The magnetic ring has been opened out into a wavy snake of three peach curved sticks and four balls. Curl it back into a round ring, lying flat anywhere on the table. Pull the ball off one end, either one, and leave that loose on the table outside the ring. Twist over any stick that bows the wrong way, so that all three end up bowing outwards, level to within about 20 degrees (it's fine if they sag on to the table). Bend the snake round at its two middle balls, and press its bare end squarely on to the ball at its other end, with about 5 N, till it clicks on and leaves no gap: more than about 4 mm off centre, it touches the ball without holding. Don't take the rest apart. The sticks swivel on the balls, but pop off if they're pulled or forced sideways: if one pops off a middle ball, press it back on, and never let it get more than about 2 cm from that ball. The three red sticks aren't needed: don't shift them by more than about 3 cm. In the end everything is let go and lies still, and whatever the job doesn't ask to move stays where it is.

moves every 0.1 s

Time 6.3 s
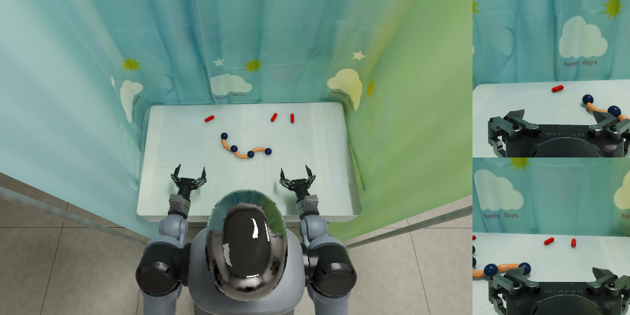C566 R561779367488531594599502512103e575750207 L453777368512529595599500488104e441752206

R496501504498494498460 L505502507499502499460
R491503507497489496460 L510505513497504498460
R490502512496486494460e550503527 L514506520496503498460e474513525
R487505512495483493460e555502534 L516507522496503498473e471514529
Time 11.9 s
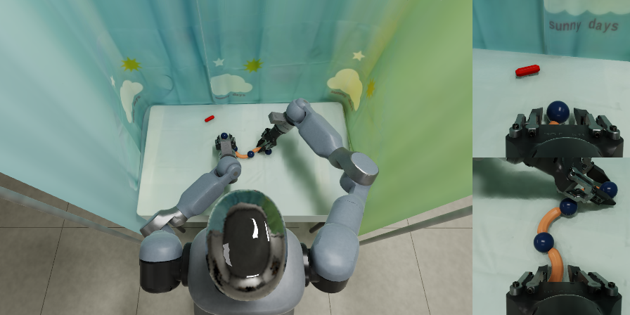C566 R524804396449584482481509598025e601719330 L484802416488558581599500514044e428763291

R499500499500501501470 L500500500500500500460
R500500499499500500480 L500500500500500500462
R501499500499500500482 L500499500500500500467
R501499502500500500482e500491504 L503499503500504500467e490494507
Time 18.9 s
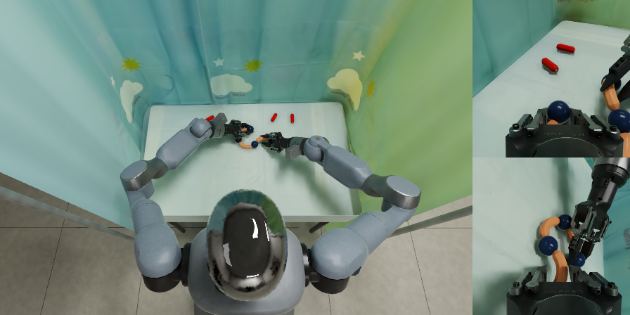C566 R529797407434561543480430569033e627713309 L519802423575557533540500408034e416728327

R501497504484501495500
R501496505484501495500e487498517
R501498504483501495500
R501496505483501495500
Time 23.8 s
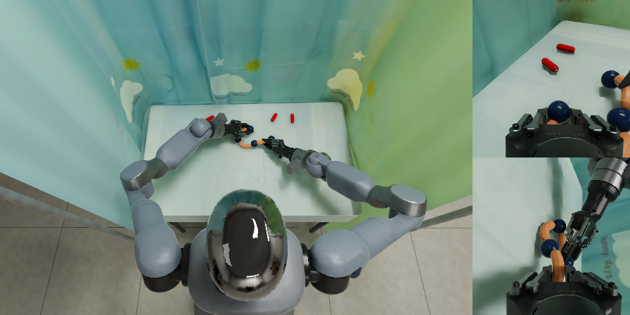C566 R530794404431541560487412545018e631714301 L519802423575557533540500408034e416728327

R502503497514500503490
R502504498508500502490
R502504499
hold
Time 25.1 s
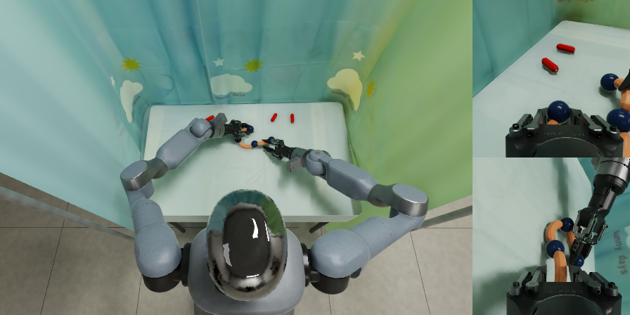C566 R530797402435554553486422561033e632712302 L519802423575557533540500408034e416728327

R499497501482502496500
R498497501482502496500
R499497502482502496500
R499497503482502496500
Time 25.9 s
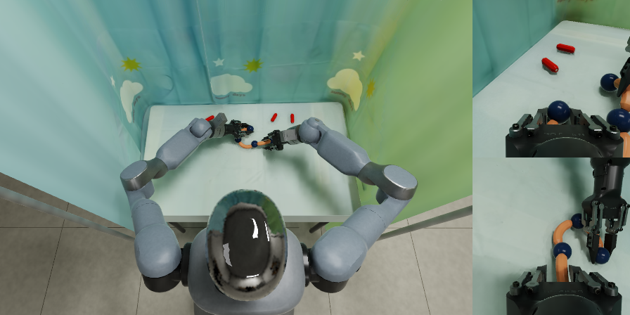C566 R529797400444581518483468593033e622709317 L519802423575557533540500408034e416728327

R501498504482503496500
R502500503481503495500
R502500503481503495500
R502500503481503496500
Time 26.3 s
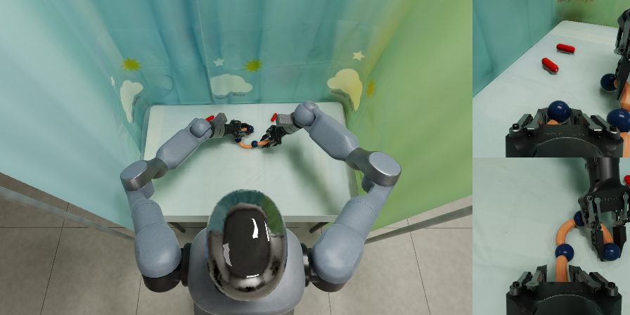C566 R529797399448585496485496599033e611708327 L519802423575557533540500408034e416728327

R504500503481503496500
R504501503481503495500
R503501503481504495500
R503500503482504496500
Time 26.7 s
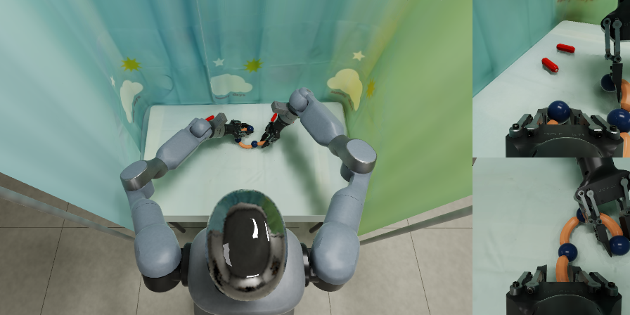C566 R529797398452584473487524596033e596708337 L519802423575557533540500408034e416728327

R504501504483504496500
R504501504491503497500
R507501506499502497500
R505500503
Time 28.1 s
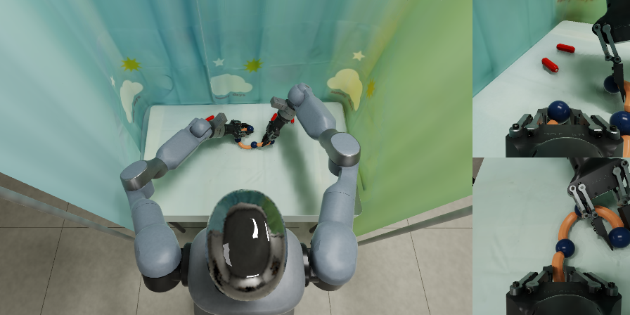C566 R529797399453582468491532594018e589706341 L519802423575557533540500408034e416728327

R500499499509500502490e532484492
R500500497513499503490
R499501494514498504490
R498501492514498503490
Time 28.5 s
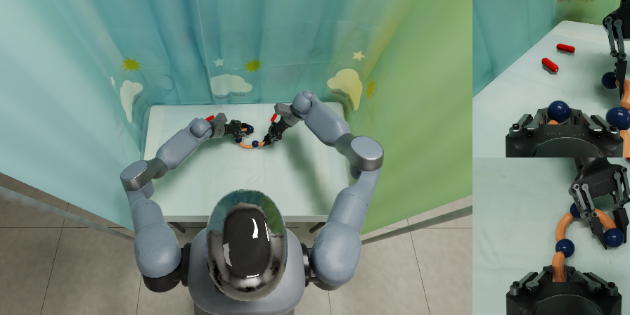C566 R531798400450585484491513599018e603701335 L519802423575557533540500408034e416728327

R495501493514498504490
R496501493514499504490
R497502493514499504490
R497502493514499504490
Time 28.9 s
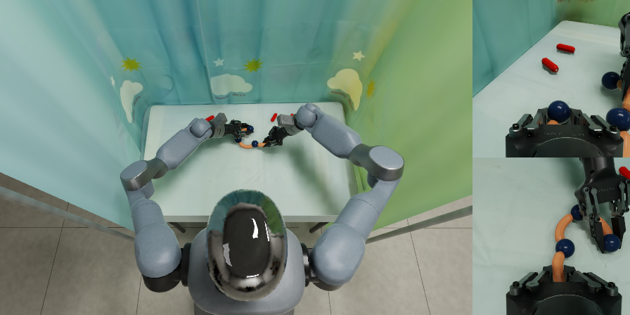C566 R531799399447585502491492599018e615701327 L519802423575557533540500408034e416728327

R496502494514499504490
R496502494514498504490
R497502494514498504490
R498502495514499504490
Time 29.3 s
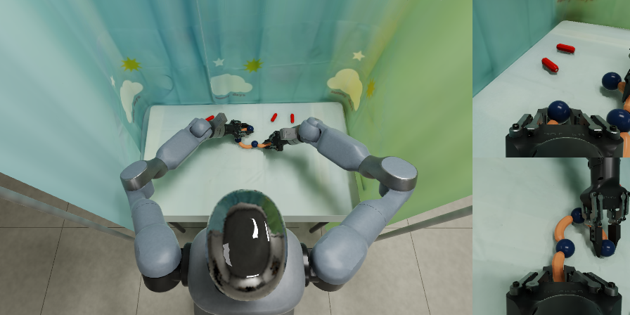C566 R530799399443580519491470595018e623702319 L519802423575557533540500408034e416728327

R498503495514500503490
R497503495514500503490
R497503494514499504490e512511481
R498504495514499504490e511512481
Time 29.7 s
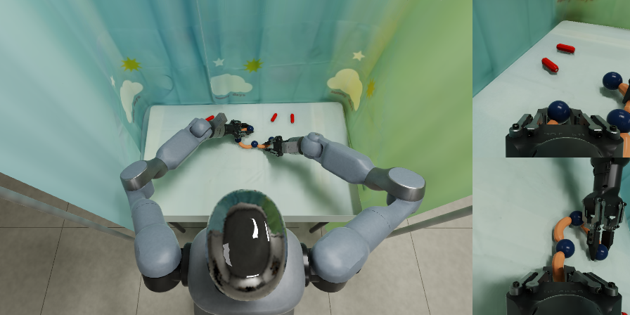C566 R530800399440571536492450586018e628705311 L519802423575557533540500408034e416728327

R498504496513500504490
R498503497513499504490
R499502496508499502490
R500502496
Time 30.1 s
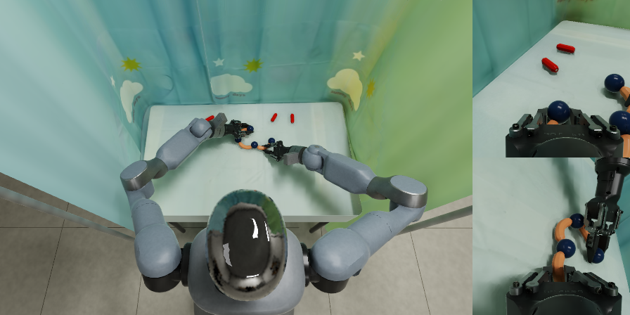C566 R530801398437563545494438578018e630708307 L519802423575557533540500408034e416728327

hold
hold
hold
R501499500500500500514 L500500500500500500514
R502498499500500500509 L500500500500500500508
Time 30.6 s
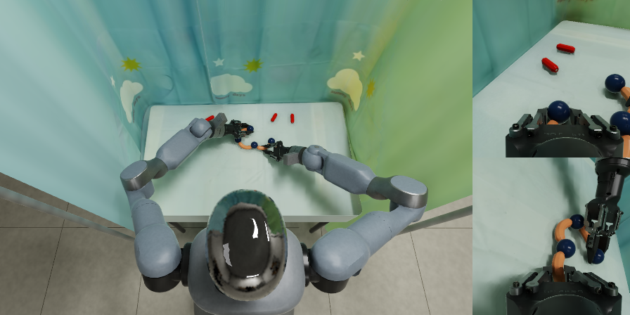C566 R530801398437563545494438578018e630708307 L519802423575557533540500408034e416728327

R505494496494495499507 L500499500500500500507
R508491493488490498500
R507486506486492501500 L498500499499500501500
R502485513484495503500 L495501499499500503500
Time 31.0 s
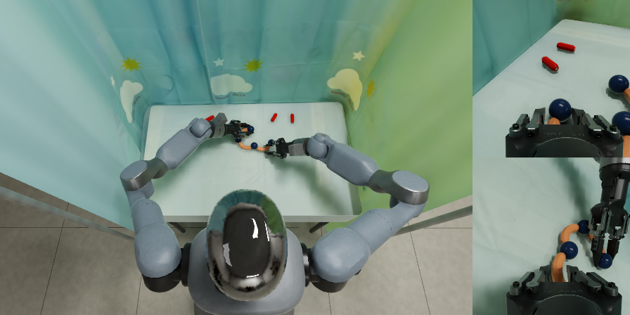C566 R531798395433570525485453587026e629705311 L518802423574558532540500408041e416728327

R496486519484498505500 L492499499499501504500
R493486525484500507500 L490499498498501505500
R491489526484503508500 L488499498498501506500
R492489529485505509500 L488499497498501506500
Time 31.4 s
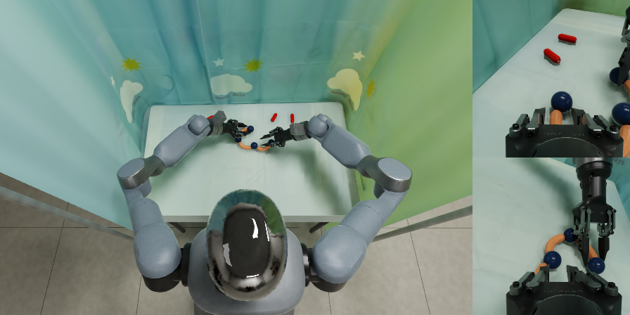C566 R527793402425565509489474596026e620707321 L514803423570565530539500408041e414725328

R492492527487508509500 L488499497498501505500
R493496526488510509500 L488499497498500505500
R493500521489513508500e487518503 L491499498498500505500
R493501521491515507500e494517498 L494499499499501503500
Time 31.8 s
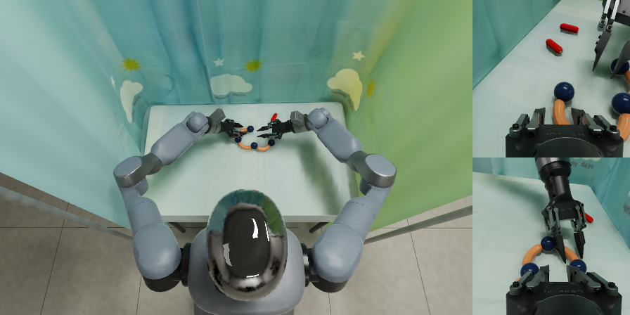C566 R523791412419557511506489599026e613712325 L509803422566570528539500408041e413722328

R492501517493516506500 L498499499
R491500515494516505500
R493499507496510503500
R494499505497508502500
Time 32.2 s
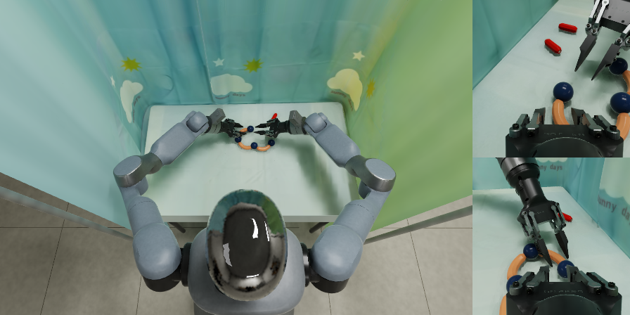C566 R521792417419554523526497597026e613716323 L509802421566570527538500408041e412722329

R495499507497510501500
R495499506497510501500
R495498503498507501500
R495499504499508500500
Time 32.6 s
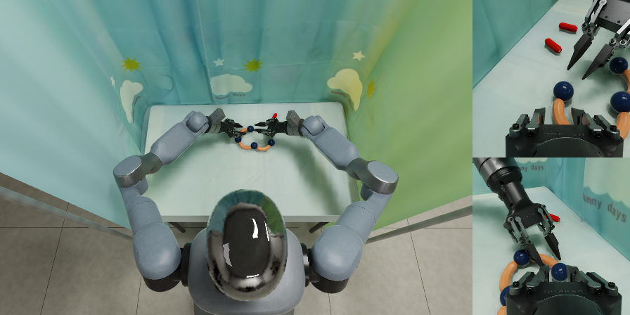C566 R520792421422554532538500592026e615716321 L509803422565570527538500408041e412722329

R496500506499511499500
R494499504499512499500
R494498500499507499500
R495498497
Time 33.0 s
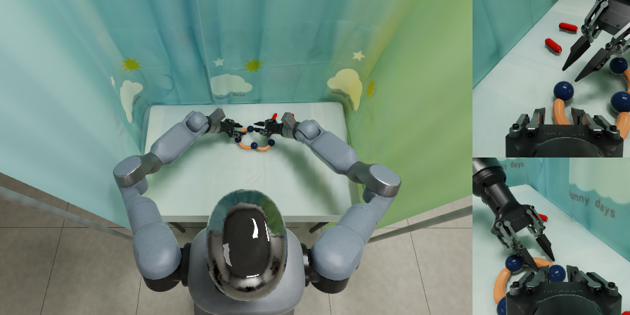C566 R518792422428556541550500587026e617717319 L509803422565570527538500408041e412722329

R499498500
R501499501
Re500504498
hold
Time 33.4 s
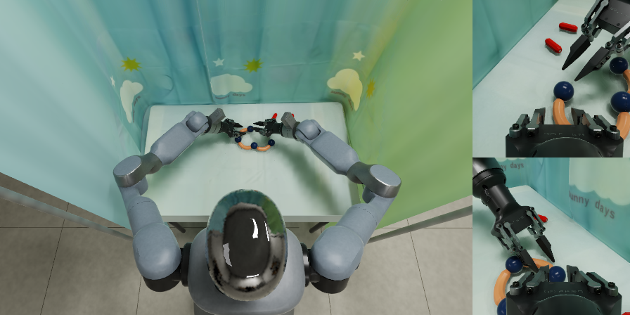C566 R518791422428556541550500587026e617718319 L509803422565570527538500408041e412722329

hold
hold
hold
hold
R497506501500500500520 L500500500500500500460
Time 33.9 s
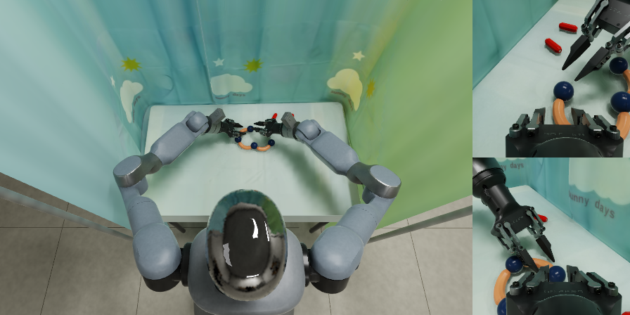C566 R518792422428556541550501587029e616718319 L509803422565570527538500408036e412722329

R495511502500500500520 L500500500500500500460
R493515503500499500514 L500500500500500500470
R495515503 L500500500499500500482
R496513503 L500500500499500500482
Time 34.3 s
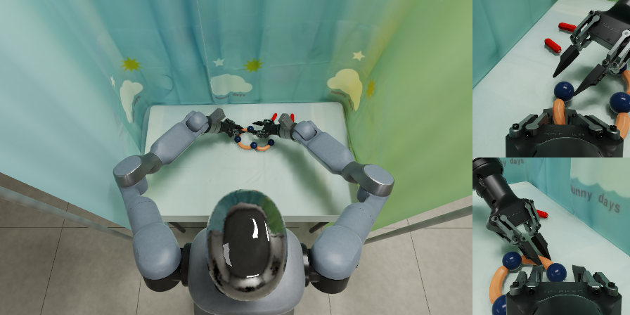C566 R516797423428556541549501587045e613720320 L509802421565571527538500407019e412722329

R497510502 L500500501500500500482
R498506501
R498505500
R497506501
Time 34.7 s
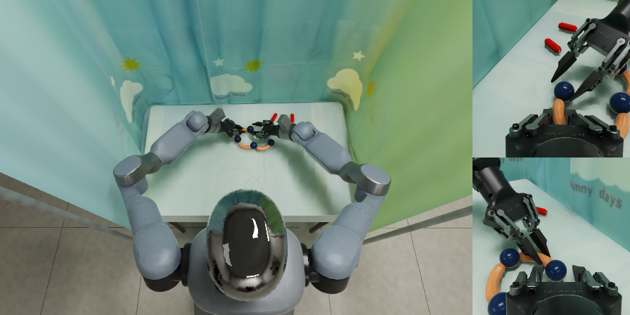C566 R515800424428556541550501587045e611722321 L509802421565571527538500407019e413722329

R496508501
R497508501
R498506500
R499502500
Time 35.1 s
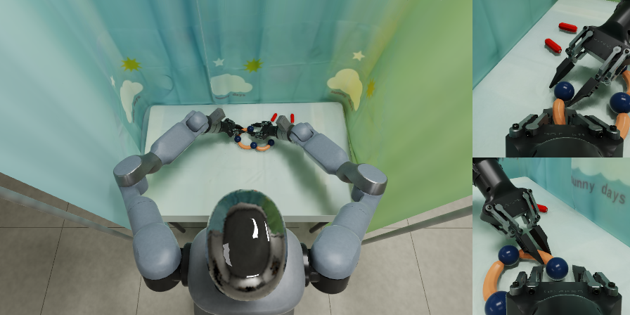C566 R514802424428556541550501587045e610723322 L509802422565571527538500407019e413722329

hold
hold
hold
R499499499500500501460
R499499499500500501460
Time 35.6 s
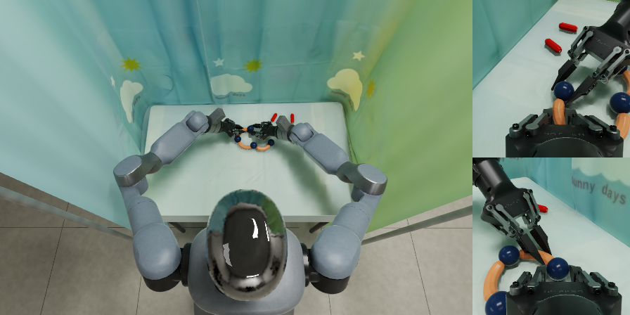C566 R514802424428556540549501587034e610723322 L509802422565571527538500407019e413722329

R499499499500500500466
R499499499500500500467
R502499499500500500467
R505499499500500500467
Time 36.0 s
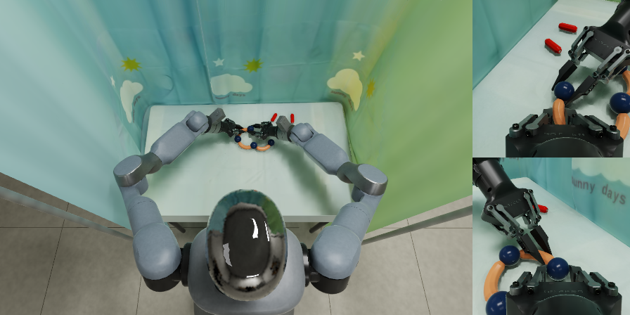C566 R515802424428556541549501587034e610723321 L509802422566570527538500407019e413722329

R510497503500502500490
R514496507500505500490
R518494516500511500490 L498501500
R519492523500515500490 L497501500
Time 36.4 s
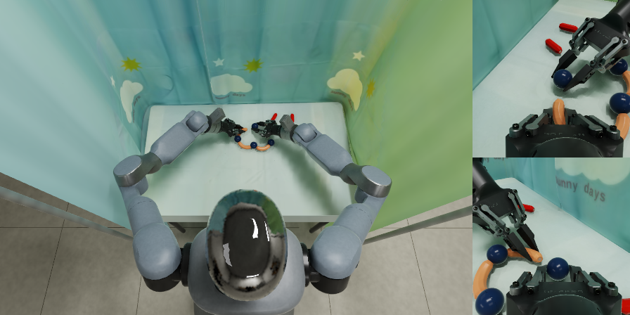C566 R521800428433556548558500581034e612723320 L509802422565570527538500408019e413722329

R506493512500509501490
R501497510500508501490
R505501514500511500490
R503500514500511500490
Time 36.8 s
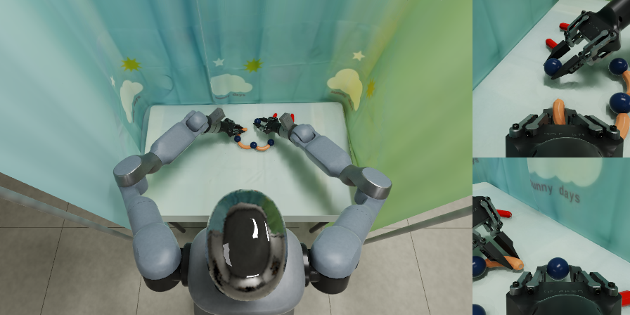C566 R524799434441556558570500572034e612724319 L509802422565571527538500408019e413722329

R499500506499505501490
R499501505499504501490
R502503507500506500490
R501503507500506500490
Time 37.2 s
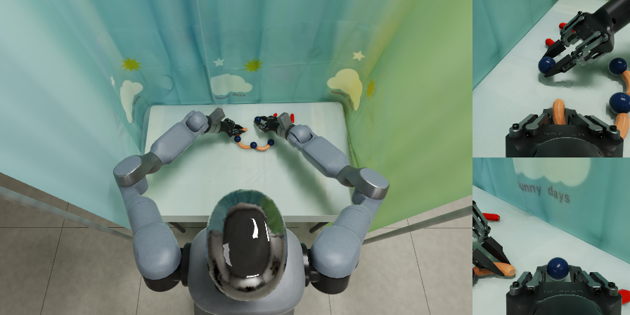C566 R524800437444556561574500567034e611725319 L509802422565571527538500408019e413722329

R499503505500505500490
R500502506500504500490
R500504504
R501505503499502501490e496508498
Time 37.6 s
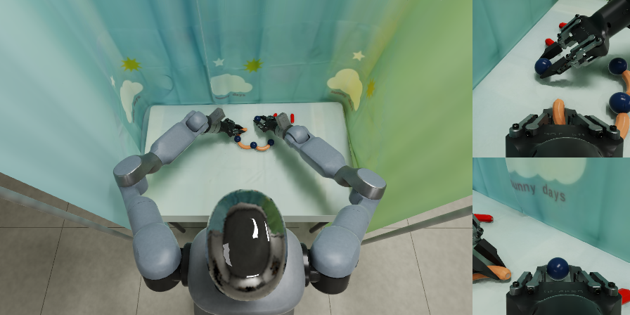C566 R524801439448556564578500563034e609727319 L509802422565571527538500408019e413722329

R501503502e497507497
R500502500
hold
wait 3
R500500500500500500515
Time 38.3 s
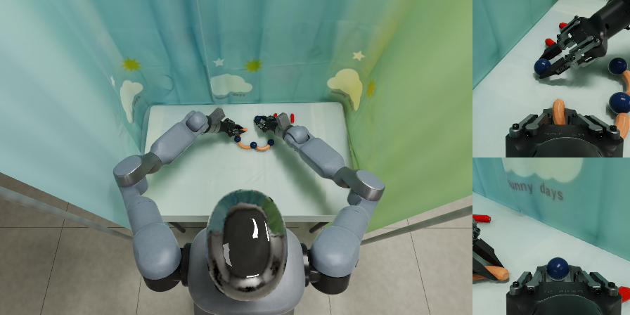C566 R524802439448556564578501562034e609729318 L509802422565571527538500408019e413722329

R500500500500500500515
R501490498500503500513
R503480496500507500500
R504473489500511500500
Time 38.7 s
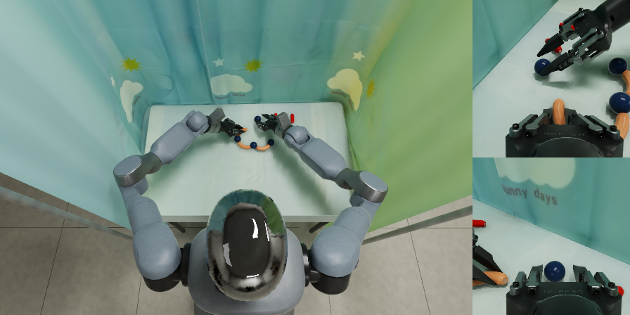C566 R527798439454557568583500556047e611729316 L509802422565571527538500408019e413722329

R504473482499514500500
R504483473498516501500
R504491469498517501500
R505499465497516500500
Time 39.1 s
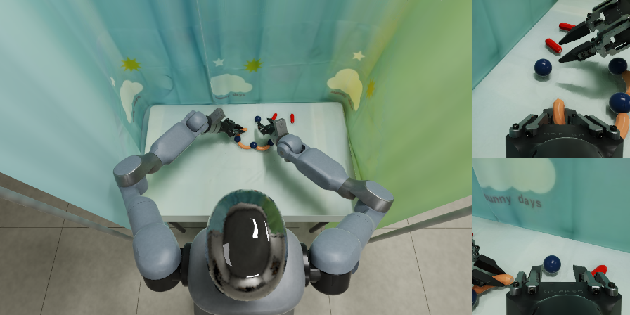C566 R531792429473559576594501533047e614732309 L509802422565571527538500408019e413722329

R505497466497516500500
R507497468497517500500
R506498468497517501500
R506497469497517501500
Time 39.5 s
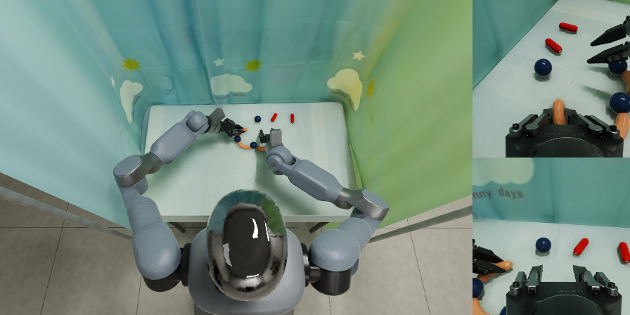C566 R536792417494562578600501508047e613739304 L509802422565571527538500408019e413722329

R506498472498516501500
R501498481499510501500
R502500484498508501500
R505498486498509500500
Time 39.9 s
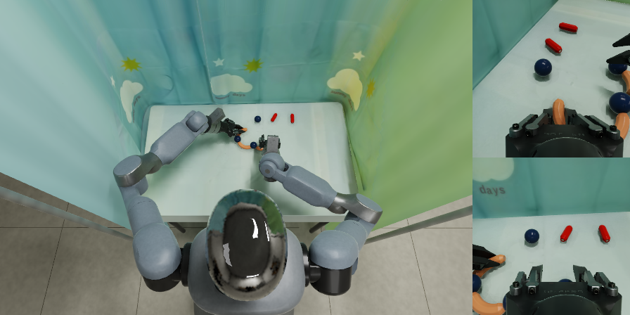C566 R538791409507564577600500491047e609744302 L509802422565571527538500408019e413722329

R502499486499508500500
R502500488499506501500
R503500491499505501500e493510493
R501499495499503500500e494509494
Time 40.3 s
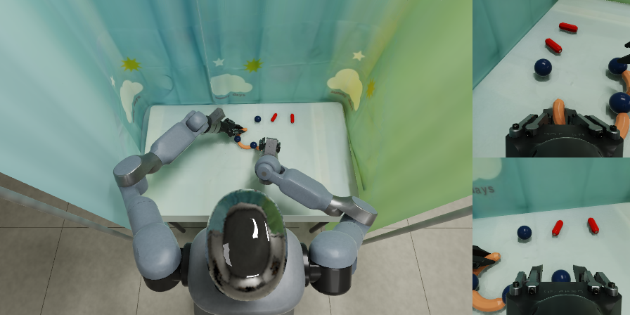C566 R539791405513565575599501483047e606747301 L509802422565571527538500408019e413722329

R500500494499503500500
R503499494500504500500
R502499493500504500500
R502499493499504500500
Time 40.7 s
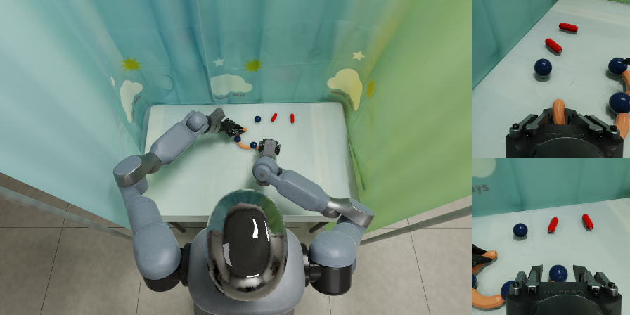C566 R540791402517566574598500478047e604749300 L509802422565571527538500408019e413722329

R501499496
Re497505495
Re498504495
hold
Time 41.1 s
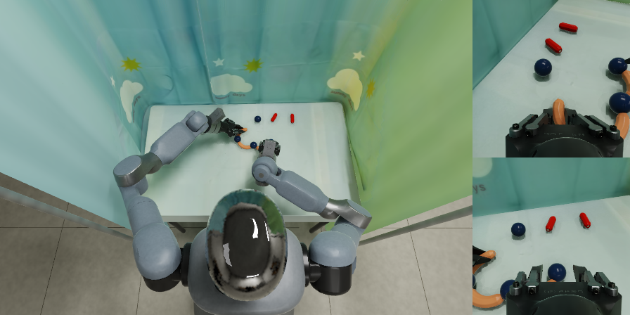C566 R540791402518566573597500476047e603750299 L509802422565571527538500408019e413722329

hold
hold
R500506502
R500512505
R502517505
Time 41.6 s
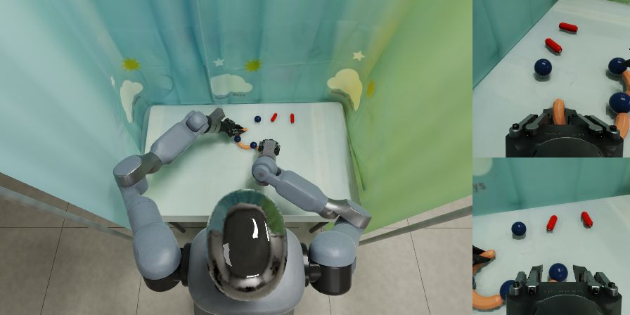C566 R540794403517566573597500477047e602751299 L509802422565571527538500408019e413722329

R502516505
R503514504e495507493
R502511504e495508492
R501508501
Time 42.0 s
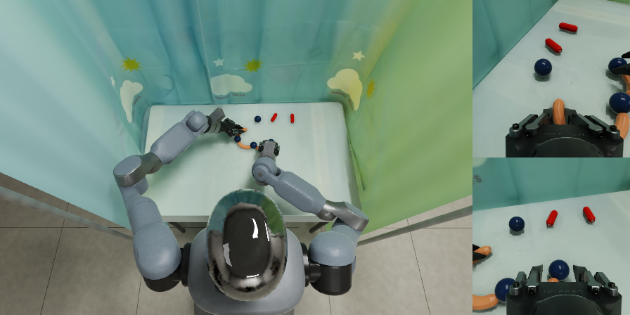C566 R541798405517566573597500477047e601753297 L509802422565571527538500408019e413722329

R502506502
R501506502
R502508503
R501508503
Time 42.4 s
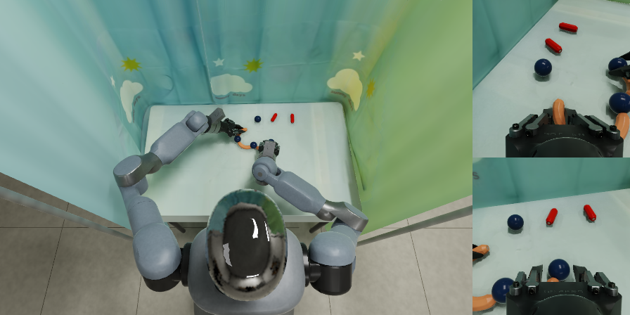C566 R541801406517566573597500477047e600753297 L509802422565571527538500408019e413722329

R501507502e496505494
R500503500e497505494
R500502499
hold
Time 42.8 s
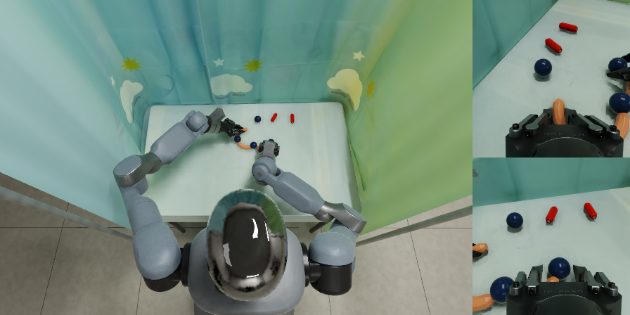C566 R541802406518566573597500476047e599754296 L509802422565571527538500408019e413722329

hold
R502501500500500500460
R503501500500500500460
R503501500500500500463
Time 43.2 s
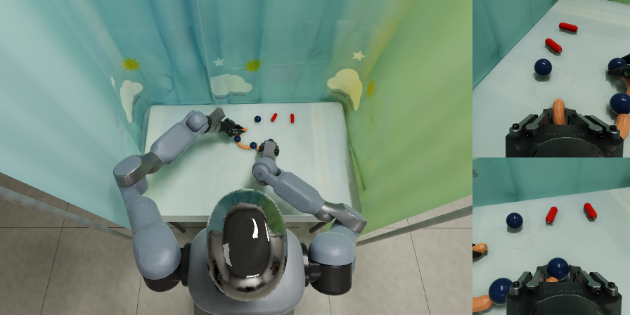C566 R541802406517566573597500477034e599754296 L509802422565571527538500408019e413722329

R502501500500500500467
R501501502500497500467
R500501505500493500467e509497496
R500501506500491500490e511495497
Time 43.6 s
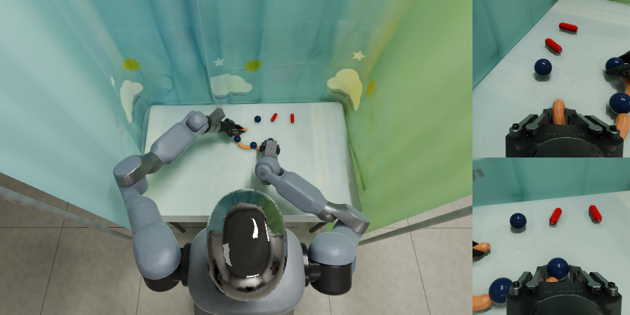C566 R541802408512566574599501483034e602753295 L509802422565571527538500408019e413722329

R500501505500492500490
R500500505500492499490
R499501506500491499490
R499500506500491500490
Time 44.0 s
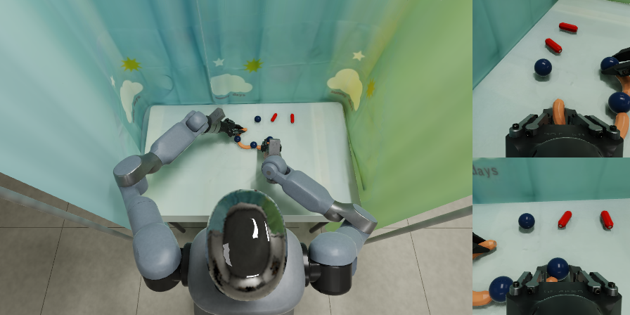C566 R540802410502566575600501496034e607750295 L509802422565571527538500408019e413722329

R499500506500492500490
R499500506500492499490
R498500506500492499490e514483510
R498500506500491500490e514482510
